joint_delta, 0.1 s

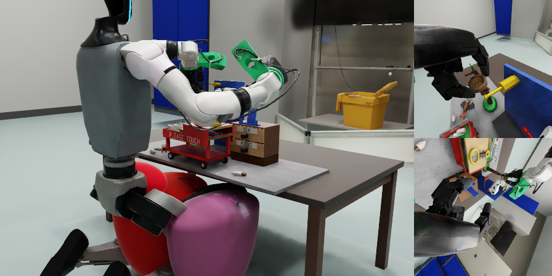R joints -21 -43 -6 18 21 -21 33, 323 -176 290, 12 90 -41, 68 22 70, 59, tips -1 51 135, -3 119 128, -42 41 60. L joints -90 23 -77 49 -41 82 15, 425 149 227, 10 0 -99, -84 -54 -9, 45, tips 2 -59 131, -2 -114 128, -42 -40 59. Camera -521 -933 352, 66 72 -20, 74 -67 0

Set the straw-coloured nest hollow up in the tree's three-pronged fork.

R500500500500500500500506t500500500i500499500 L502502501495498497499455i500500500
